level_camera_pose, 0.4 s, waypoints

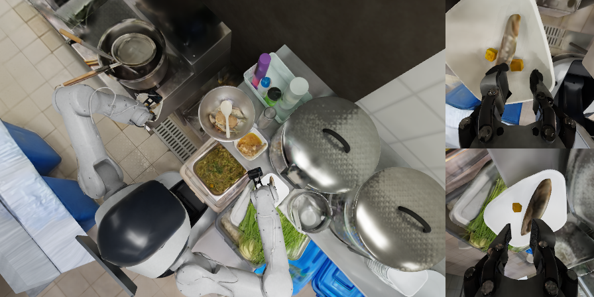R 227 1262 -36, 21 97 10, 91 -23 35, 30. L -387 1339 375, -1 96 27, 79 17 -58, 32. Camera 1348, 1 99 14, 100 -1 0
R557816241521597510591477535030 L403835344499596527579517442032

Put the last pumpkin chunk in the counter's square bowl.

R557816241521597510591477535031 L403831344499596527579517441031
